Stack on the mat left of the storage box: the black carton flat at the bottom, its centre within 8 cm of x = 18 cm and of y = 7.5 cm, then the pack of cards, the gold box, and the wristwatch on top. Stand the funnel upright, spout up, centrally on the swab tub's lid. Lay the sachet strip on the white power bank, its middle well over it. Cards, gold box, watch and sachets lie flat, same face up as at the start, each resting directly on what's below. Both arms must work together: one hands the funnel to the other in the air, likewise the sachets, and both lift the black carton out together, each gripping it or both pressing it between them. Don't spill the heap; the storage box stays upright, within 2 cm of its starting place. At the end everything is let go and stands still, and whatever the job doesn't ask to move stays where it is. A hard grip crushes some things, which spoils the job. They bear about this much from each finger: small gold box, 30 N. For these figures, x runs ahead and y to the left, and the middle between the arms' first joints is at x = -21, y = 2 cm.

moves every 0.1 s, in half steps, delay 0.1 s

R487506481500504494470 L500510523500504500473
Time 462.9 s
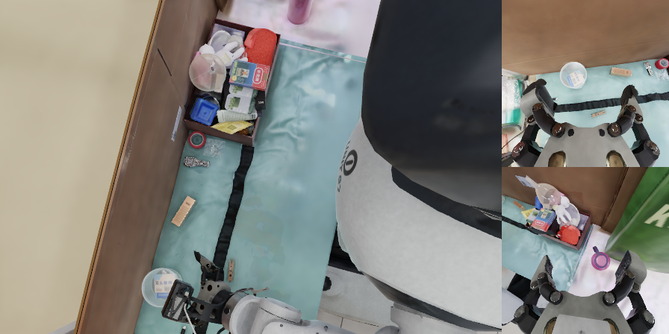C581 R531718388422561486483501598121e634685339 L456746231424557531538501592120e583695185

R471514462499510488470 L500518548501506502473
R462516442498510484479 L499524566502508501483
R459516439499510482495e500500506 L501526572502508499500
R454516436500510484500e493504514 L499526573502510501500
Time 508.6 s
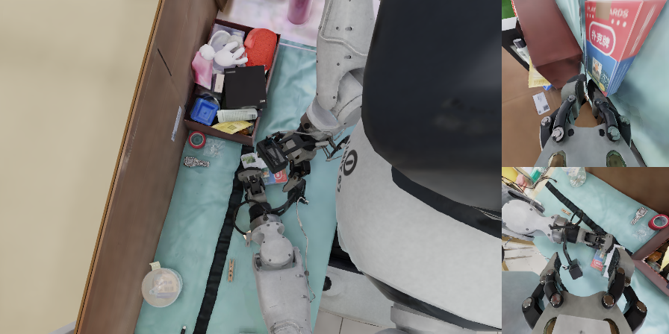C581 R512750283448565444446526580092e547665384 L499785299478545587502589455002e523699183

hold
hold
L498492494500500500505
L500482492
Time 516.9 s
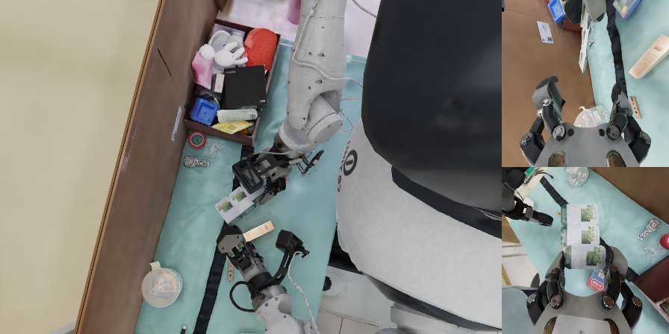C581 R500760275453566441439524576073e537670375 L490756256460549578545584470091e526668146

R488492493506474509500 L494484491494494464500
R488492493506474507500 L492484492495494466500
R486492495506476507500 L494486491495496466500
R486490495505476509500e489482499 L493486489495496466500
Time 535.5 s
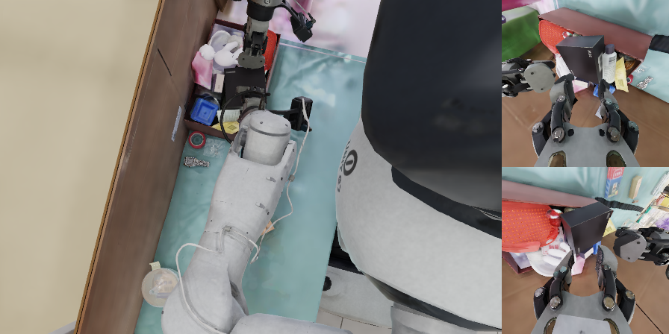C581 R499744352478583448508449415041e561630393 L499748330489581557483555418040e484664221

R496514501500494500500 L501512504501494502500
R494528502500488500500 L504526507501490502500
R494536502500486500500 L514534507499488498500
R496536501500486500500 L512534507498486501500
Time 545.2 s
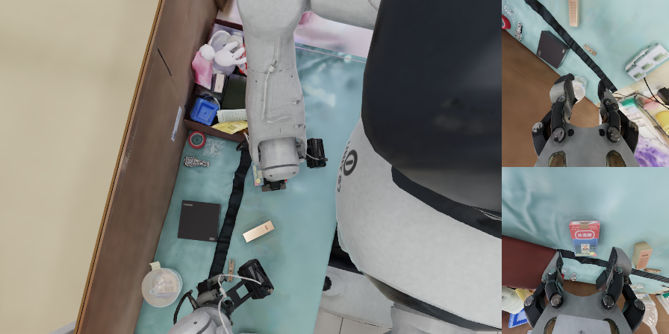C581 R512777294498600505514505401084e510652342 L486745224508597523548517414040e507634148

hold
hold
hold
hold
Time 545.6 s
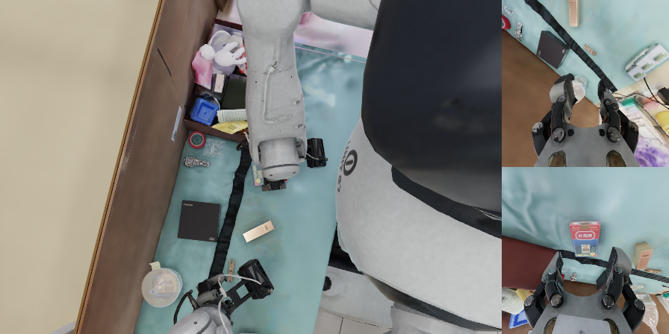C581 R512777295498600505514505401084e510651342 L486745224508597523548517414040e507634148

hold
hold
R498510499500498500500
R496520499
R496534501502498499500
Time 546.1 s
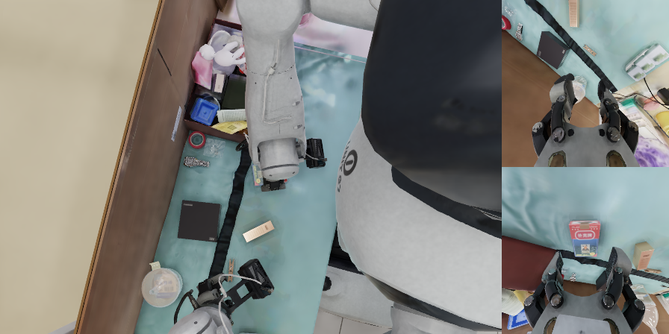C581 R511778294498600504514505401084e510652341 L486745224508597523548517414040e507634148

R498542501
R502538499500498500500
R502532501e501518479
R502518501e498508484
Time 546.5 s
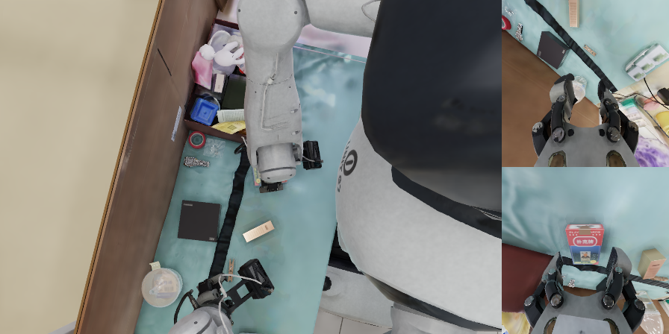C581 R511786294498600505515505401084e510656338 L486745224508597524548517414040e507634148

R500506500
R502502499500500500494
R502502499500500500494
R502502499500500500488
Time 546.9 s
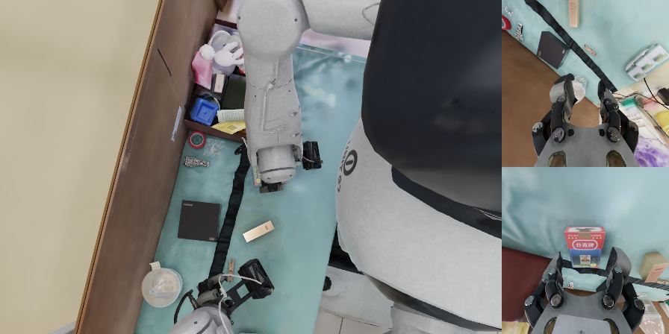C581 R510786295497600505516505401082e510657337 L486745224508597524548517414040e507634148

R502502499500500500488
R500500500500500500488
R501500502500500500488
R501500502500500500488
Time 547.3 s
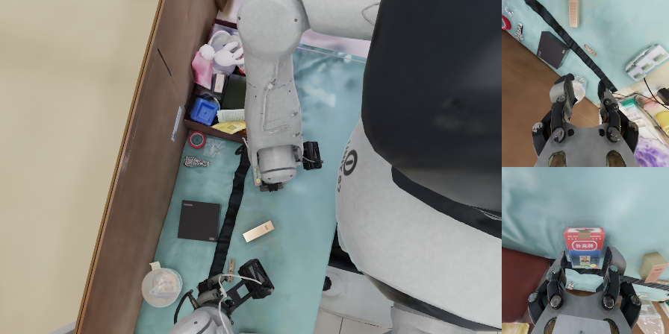C581 R511786294497600505516505401066e510657336 L486745224508597524548517414040e507634148

R500500500500500500488
R500500500500500500488
R500500500500500500488
R500500500500500500494
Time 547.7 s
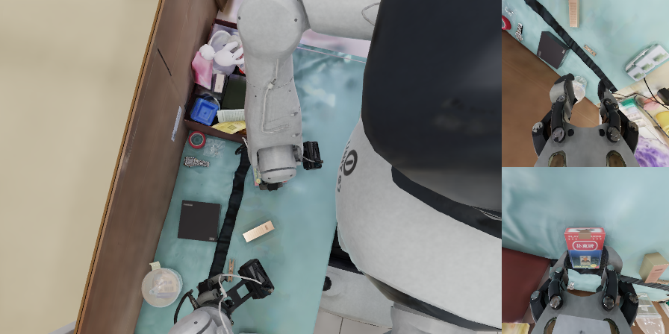C581 R511786295497600505516505401057e510657337 L486745224508597524548517414040e507634148

R500500500500500500494
R500480500500500500494
R500462500500500500504
R497434497
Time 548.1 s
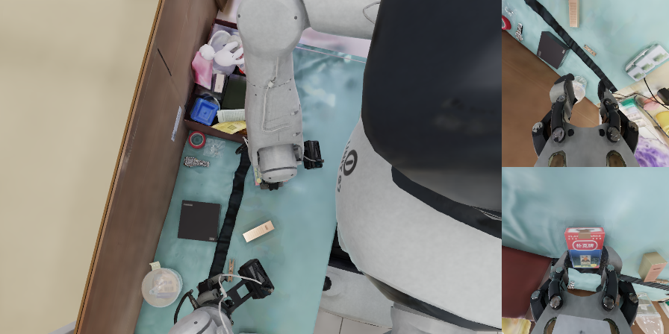C581 R511784295497600505516505401056e510655337 L486745224508597524548517414040e507634148

R495418497
R470422479500504500500
R446434463500510500500
R433462452499512502500
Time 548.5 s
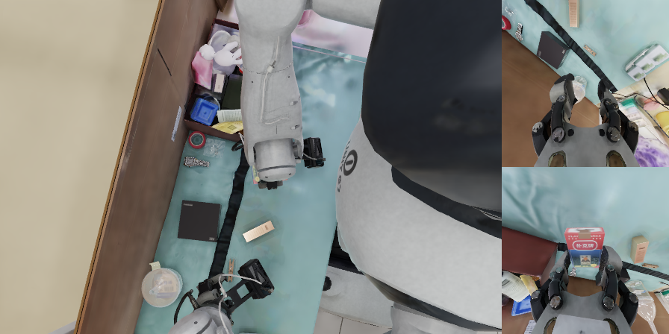C581 R507769292499600506512506401056e509645338 L486745224508597524548517414040e507634148

R432486454499512502500e491488453
R436498455501512502500e492496446
R455498473501506502500
R457500472500508500500
